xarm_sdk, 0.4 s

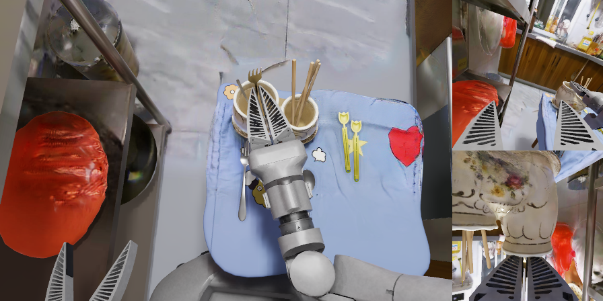R 640 15 175, 94 32 -8, -32 95 0, 6. L 333 257 230, 92 -1 -38, 11 -95 30, 119. Camera 374 3 857, 22 9 -97, 9 -99 -7
right.set_servo_cartesian([640.3, 15.1, 174.8, -177.1, 85.3, -158.4])
right.set_gripper_position(45)
left.set_servo_cartesian([332.6, 257.3, 230.0, 141.9, -61.0, 41.2])
left.set_gripper_position(843)

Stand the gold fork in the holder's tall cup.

right.set_servo_cartesian([640.3, 15.0, 174.0, -176.2, 85.3, -157.4])
right.set_gripper_position(207)
